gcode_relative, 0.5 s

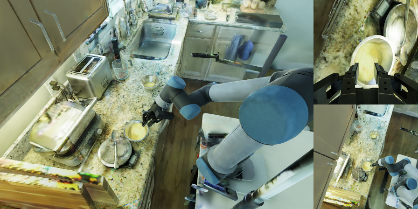R 438 -66 102, 44 26 -86, 76 41 51, 27. Camera 267 448 873, 15 -64 -75, -97 -23 0

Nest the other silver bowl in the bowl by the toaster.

G91 G1 X-8.8 Y-8.1 Z-1.0 A1.0 B-1.8 C0.1 S27.6
